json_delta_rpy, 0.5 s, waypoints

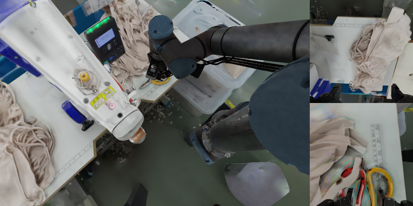R 391 -259 27, 0 -1 -100, -99 10 0, 45. L 375 362 418, 48 0 -88, -2 100 -1, 88. Camera 144 8 751, 20 -20 -96, -69 -72 0

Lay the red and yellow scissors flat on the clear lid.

{"right": {"position": {"x": -0.6, "y": 1.4, "z": -13.8}, "rotation": {"roll": 0.0, "pitch": 0.2, "yaw": 0.0}, "grip": 0.46}}
